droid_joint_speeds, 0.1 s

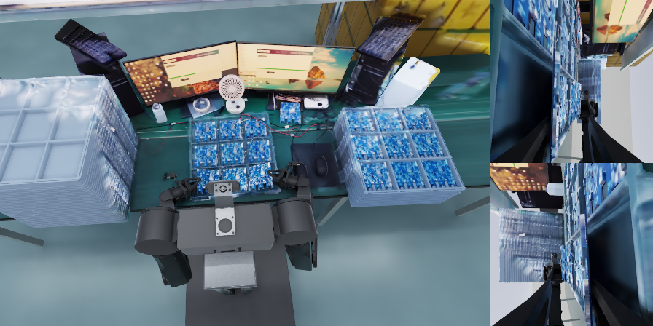R joints 7 12 -13 -92 -95 3 73, 343 -195 56, 47 87 -14, -4 -14 -99, 38. L joints -11 -3 14 98 87 -2 -71, 331 148 58, 53 -84 -13, 3 -14 99, 37. Camera -198 -47 1250, 46 -2 -89, -7 -100 -1

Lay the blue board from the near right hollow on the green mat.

[0.02, 0.18, 0.14, -0.04, -0.09, 0.02, -0.08, 0.60, -0.02, -0.08, -0.07, 0.08, 0.18, 0.01, 0.18, 0.60]
